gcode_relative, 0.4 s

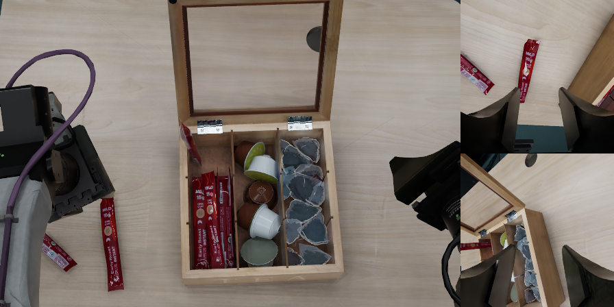R 328 -191 178, 85 17 -49, -19 -78 -59, 55. L 302 250 103, 29 -10 -95, 40 -89 21, 47. Camera 48 45 1058, 32 1 -95, 3 -100 0

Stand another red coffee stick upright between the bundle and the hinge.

T1 G91 G1 X0.2 Y1.9 Z0.7 A0.5 B-0.2 C-0.1 S56.1
T2 G91 G1 X1.4 Y-3.2 Z-22.7 A0.4 B12.3 C-6.3 S41.3
